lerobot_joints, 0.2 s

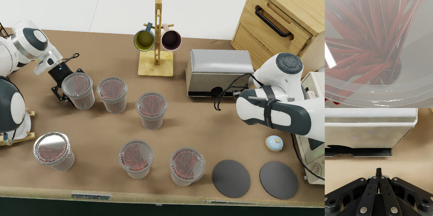R joints 24 -1 -18 -141 -4 156 8, 547 -320 69, 30 1 -95, 4 -100 0, 0. L joints -2 37 8 -90 -33 88 148, 554 327 11, -45 -57 -69, -78 62 0, 87. Camera 2 6 857, 53 -1 -85, 3 -100 4
{"right_j1.pos": 24.1, "right_j2.pos": -1.4, "right_j3.pos": -18.4, "right_j4.pos": -140.6, "right_j5.pos": -3.5, "right_j6.pos": 155.9, "right_j7.pos": 7.8, "right_grip.pos": 0, "left_j1.pos": -1.8, "left_j2.pos": 36.6, "left_j3.pos": 7.5, "left_j4.pos": -90.3, "left_j5.pos": -33.2, "left_j6.pos": 87.8, "left_j7.pos": 148.0, "left_grip.pos": 100}

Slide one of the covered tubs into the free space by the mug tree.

{"right_j1.pos": 24.1, "right_j2.pos": -1.4, "right_j3.pos": -18.4, "right_j4.pos": -140.6, "right_j5.pos": -3.5, "right_j6.pos": 155.9, "right_j7.pos": 7.8, "right_grip.pos": 0, "left_j1.pos": -2.2, "left_j2.pos": 34.2, "left_j3.pos": 7.7, "left_j4.pos": -94.1, "left_j5.pos": -33.8, "left_j6.pos": 90.6, "left_j7.pos": 147.9, "left_grip.pos": 95}
